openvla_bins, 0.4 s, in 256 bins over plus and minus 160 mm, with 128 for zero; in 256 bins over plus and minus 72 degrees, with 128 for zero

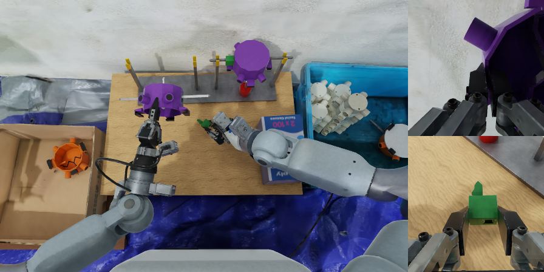R 12 -39 1005, -56 -24 79, 62 -76 21, 29. L -125 -93 760, 17 -98 13, 18 16 97, 4. Camera 1184, -2 -28 -96

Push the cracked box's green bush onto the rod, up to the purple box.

155 109 57 129 129 102 0 128 128 128 128 128 128 0
